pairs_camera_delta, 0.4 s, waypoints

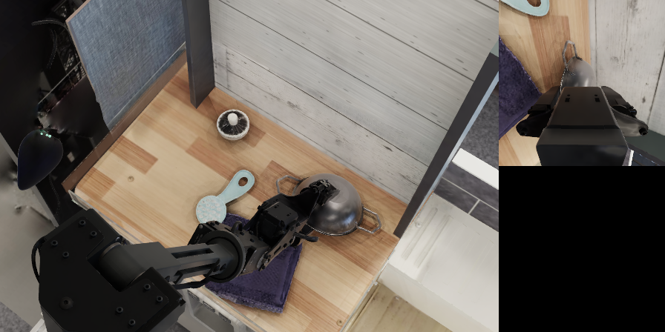R 84 53 873, 52 -23 82, 43 -76 -49, 55. Camera 862, 0 -43 -90

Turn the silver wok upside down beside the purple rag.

position x=-10 y=+8 z=-16 rotation rx=-1.9 ry=-1.6 rz=+0.8 grip=+1
